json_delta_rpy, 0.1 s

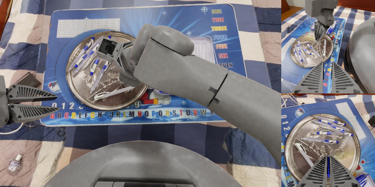R 558 74 39, 27 27 -93, 92 -34 17, 5. L 424 241 132, 22 -61 -77, -94 -34 0, 25. Camera 268 0 729, 30 3 -95, 3 -100 -2

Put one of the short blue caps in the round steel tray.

{"right": {"position": {"x": 0.4, "y": 0.4, "z": -3.0}, "grip": 0.00}, "left": {"grip": 0.22}}
